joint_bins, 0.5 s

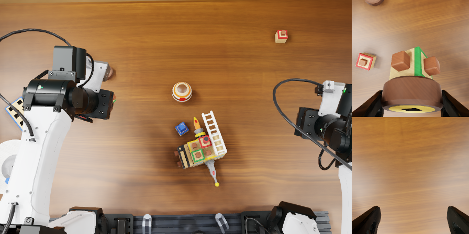R joints -15 61 58 -58 -1 -7, 249 -310 201, 48 -10 -87, -15 -99 2, 64. L joints -2 81 73 -64 5 7, 302 218 191, 30 -12 -95, -22 -98 5, 51. Camera 33 30 903, 31 0 -95, -2 -100 0

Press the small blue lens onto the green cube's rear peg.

165 161 153 119 135 91 172 128 128 128 128 128 128 108
